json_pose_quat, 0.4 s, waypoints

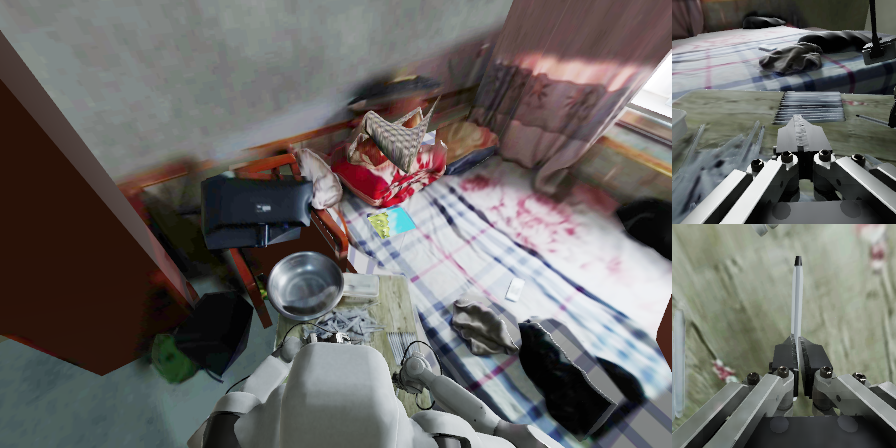R 231 -261 13, 0 0 -100, -31 -95 0, 7. L 370 -91 126, 29 -92 -26, -95 -30 -1, 0. Camera -46 6 1327, 66 4 -75, 8 -100 2
{"right": {"position": [0.231, -0.261, 0.013], "rotation": [0.001, -0.987, 0.159, 0.000], "gripper": 0.007}, "left": {"position": [0.370, -0.091, 0.126], "rotation": [0.358, 0.638, -0.472, 0.491], "gripper": 0.000}}

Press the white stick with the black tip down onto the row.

{"right": {"position": [0.249, -0.255, 0.060], "rotation": [-0.001, -0.997, 0.075, 0.001], "gripper": 0.000}, "left": {"position": [0.370, -0.092, 0.126]}}
